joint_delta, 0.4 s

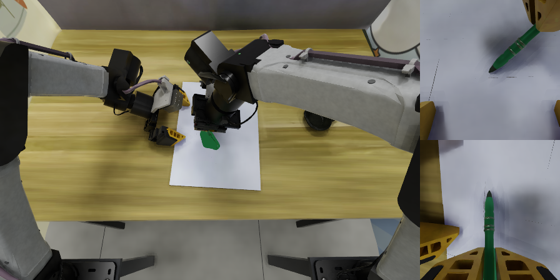R joints 41 119 89 -45 -9 42, 322 20 53, 10 29 -95, 3 -96 -29, 7. L joints -12 126 72 -24 59 76, 364 79 13, -6 -85 -52, -100 8 -1, 94. Camera 62 14 539, 42 -1 -91, -1 -100 1

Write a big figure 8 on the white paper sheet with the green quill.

R492425376539496497493 L505510484502463503500
